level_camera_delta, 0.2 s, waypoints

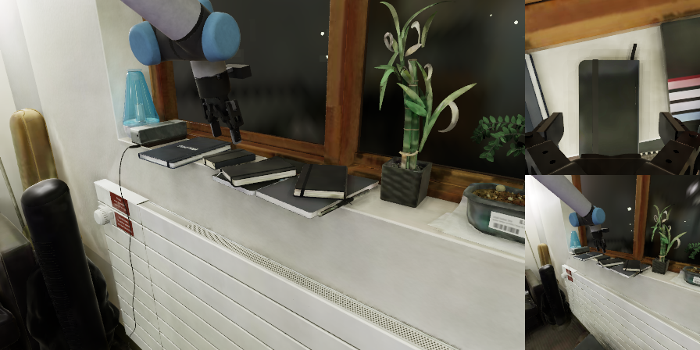R -92 204 837, 16 98 12, 60 0 -80, 85. Camera 271, -1 34 94, 100 2 0

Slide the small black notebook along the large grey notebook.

R600469425519482483501
